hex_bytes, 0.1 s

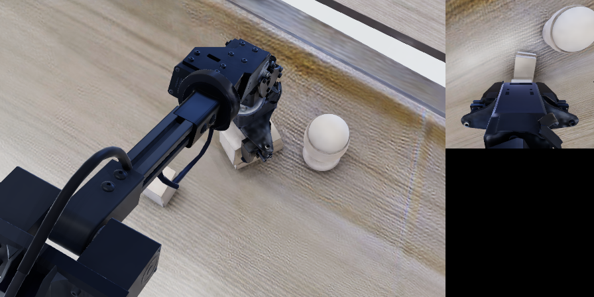R 18 699 304, 0 100 1, 56 1 -83, 42. Camera 750, 0 93 38, 100 0 0

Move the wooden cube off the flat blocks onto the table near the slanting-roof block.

80E7FE7FF80581981CB93
